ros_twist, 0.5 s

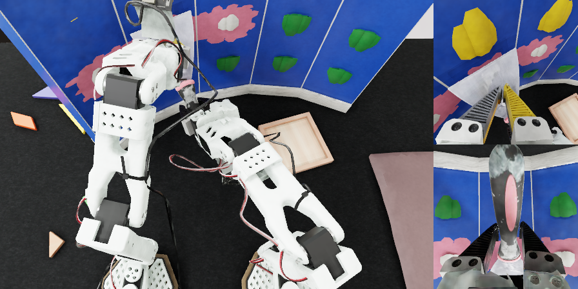R 247 33 157, 73 41 -54, -49 87 1, 20. L 276 40 257, 81 -18 -55, -22 -97 -1, 0. Camera -12 3 573, 42 -3 -91, -1 -100 2

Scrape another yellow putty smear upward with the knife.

right_twist: {linear: {x: 0.001, y: -0.001, z: -0.001}, angular: {x: 0.00, y: 0.00, z: -0.02}}
right_gripper: {position: 0.000}
left_twist: {linear: {x: 0.003, y: 0.000, z: -0.003}, angular: {x: 0.00, y: 0.01, z: 0.00}}
left_gripper: {position: 0.000}
